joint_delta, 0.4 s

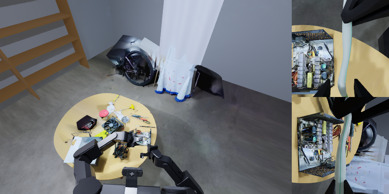R joints -16 29 33 -127 17 44 48, 381 -80 166, 79 40 -46, 51 -1 86, 8. L joints 50 -28 -56 102 55 -34 -69, 395 6 174, 14 -56 -82, -98 2 -19, 26. Camera -82 -57 1214, 69 1 -73, 4 -100 2

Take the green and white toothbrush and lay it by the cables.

R500500501500500500499492 L505503488494500501504474
